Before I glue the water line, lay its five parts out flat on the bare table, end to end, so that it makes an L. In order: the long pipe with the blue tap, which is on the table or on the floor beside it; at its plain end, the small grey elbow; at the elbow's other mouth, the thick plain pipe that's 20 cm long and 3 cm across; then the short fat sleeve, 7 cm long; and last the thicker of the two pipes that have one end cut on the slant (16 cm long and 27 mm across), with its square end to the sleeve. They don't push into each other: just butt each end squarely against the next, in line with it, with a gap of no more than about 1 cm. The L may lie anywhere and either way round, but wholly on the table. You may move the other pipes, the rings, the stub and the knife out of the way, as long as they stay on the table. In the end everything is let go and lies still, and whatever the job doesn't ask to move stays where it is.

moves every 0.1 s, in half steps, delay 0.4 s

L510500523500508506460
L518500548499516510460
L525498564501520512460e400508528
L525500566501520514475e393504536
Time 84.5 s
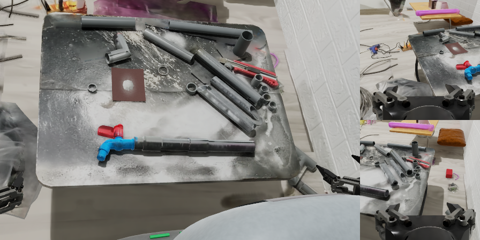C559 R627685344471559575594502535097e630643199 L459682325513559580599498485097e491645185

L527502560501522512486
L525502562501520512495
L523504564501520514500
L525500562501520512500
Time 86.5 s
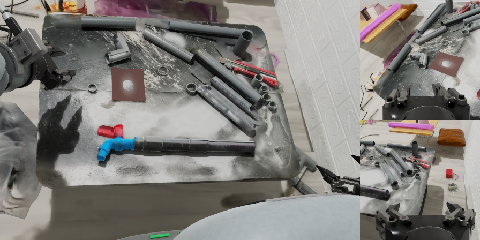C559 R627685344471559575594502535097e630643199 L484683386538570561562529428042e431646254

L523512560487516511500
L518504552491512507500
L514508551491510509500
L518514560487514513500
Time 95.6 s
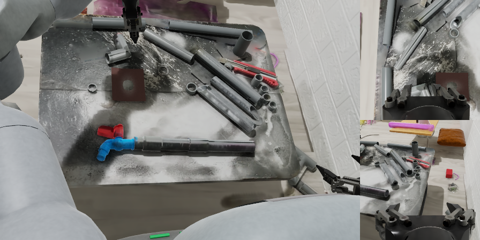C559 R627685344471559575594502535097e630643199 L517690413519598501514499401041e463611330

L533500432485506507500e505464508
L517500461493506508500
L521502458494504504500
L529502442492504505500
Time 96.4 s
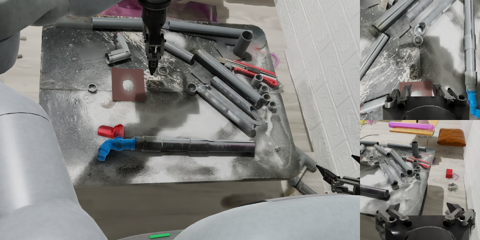C559 R627685344471559575594502535097e630643199 L528690391513598484511483402041e465598332

L536502429494506504500
L516502453496504504500
L513506455496502504500e528460500
L524508444496502504500e538454499
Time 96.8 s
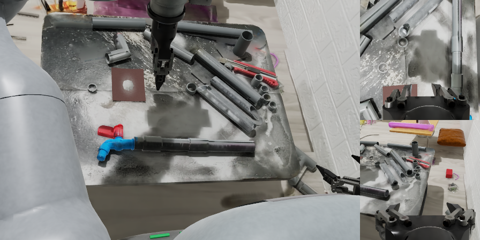C559 R627685344471559575594502535097e630643199 L532690381508598480510479403041e470579334

L527510436496506504500
L518508453498504504500
L511514465e524484500
L510520471498504502500
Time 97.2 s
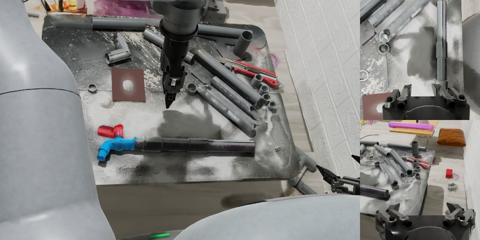C559 R627685344471559575594502535097e630643199 L538691369506597477510476403041e476569334

L508524473
L510520479
L510516481e522492502
L509512483e528486500
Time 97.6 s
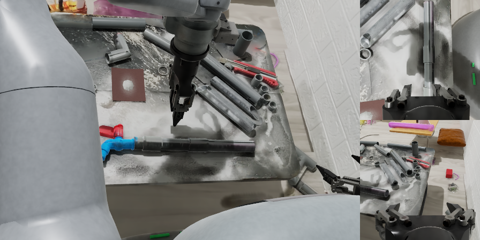C559 R627685344471559575594502535097e630643199 L541693362504597475509475404041e480565334

L503510490
L503508490
L507508488
L507510486e520494502
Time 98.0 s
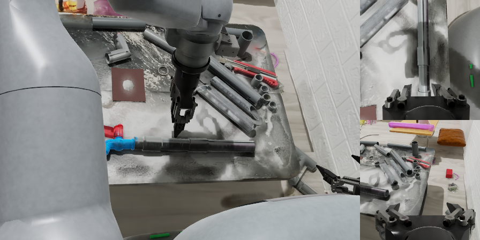C559 R627685344471559575594502535097e630643199 L542697357504597474508474404041e483565335

L507508488e524492502
L502504494
hold
hold
